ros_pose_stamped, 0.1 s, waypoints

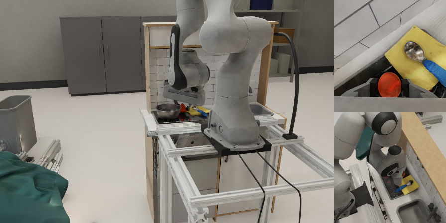R 399 66 30, 20 1 -98, -56 -82 -12, 38. Camera -901 416 499, 92 -19 -34, -21 -98 0
pose: {position: {x: 0.3993, y: 0.0657, z: 0.0300}, orientation: {x: -0.950, y: 0.296, z: -0.094, w: 0.033}}
gripper: {position: 0.0383}

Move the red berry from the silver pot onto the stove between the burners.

pose: {position: {x: 0.3992, y: 0.0658, z: 0.0300}, orientation: {x: -0.950, y: 0.296, z: -0.094, w: 0.032}}
gripper: {position: 0.0518}
